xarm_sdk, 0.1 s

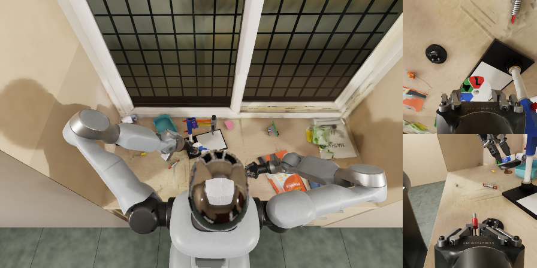R 291 -142 122, -1 89 -46, 98 -8 -17, 10. L 423 74 176, 32 -45 -83, 71 69 -10, 60. Camera -151 26 1309, 50 2 -86, 0 -100 -2
right.set_servo_cartesian([291.1, -142.1, 122.3, -160.3, -60.5, 68.1])
right.set_gripper_position(85)
left.set_servo_cartesian([422.9, 73.8, 175.8, -173.5, 33.0, 137.7])
left.set_gripper_position(500)

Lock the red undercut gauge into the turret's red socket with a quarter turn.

right.set_servo_cartesian([305.4, -138.8, 148.5, -151.6, -59.9, 56.9])
right.set_gripper_position(0)
left.set_servo_cartesian([424.5, 80.8, 180.8, -168.2, 32.8, 144.8])
left.set_gripper_position(154)
